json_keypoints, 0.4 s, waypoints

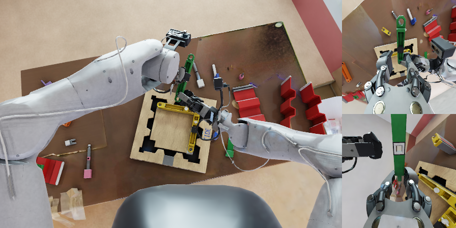R 504 -8 174, 57 82 -6, 30 -27 -91, 24. L 544 1 247, 31 -26 -92, -34 -93 15, 33. Camera 190 16 1005, 28 1 -96, 4 -100 0
{"right": {"points": [435.7, -106.8, 180.9, 496.8, -2.0, 194.4, 510.2, -14.0, 153.7]}, "left": {"points": [507.6, 31.7, 356.7, 535.3, -24.0, 250.7, 553.5, 25.1, 242.9]}}

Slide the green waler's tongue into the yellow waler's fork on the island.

{"right": {"points": [436.5, -105.1, 180.7, 501.5, -3.7, 183.9, 507.6, -9.0, 165.6]}, "left": {"points": [519.9, 20.6, 313.3, 547.3, -37.6, 208.5, 566.0, 11.3, 199.7]}}
